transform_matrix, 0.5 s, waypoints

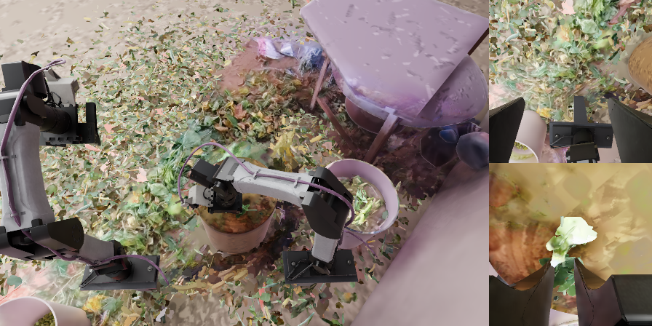R 161 -42 370, 1 10 -99, 100 0 1, 20. L 274 360 602, 50 2 -87, 2 -100 -1, 87. Camera -162 -48 1218, 50 -3 -86, -3 -100 2
right matrix: -0.004 1.000 0.008 0.161 0.995 0.003 0.100 -0.042 0.100 0.009 -0.995 0.370; gripper: 0.020
left matrix: 0.868 0.024 0.495 0.274 0.017 -1.000 0.017 0.360 0.496 -0.006 -0.869 0.602; gripper: 0.087

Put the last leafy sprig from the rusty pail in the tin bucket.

right matrix: -0.004 1.000 0.008 0.159 0.997 0.004 0.082 -0.048 0.082 0.008 -0.997 0.363; gripper: 0.004
left matrix: 0.868 0.023 0.496 0.274 0.017 -1.000 0.017 0.360 0.497 -0.006 -0.868 0.602
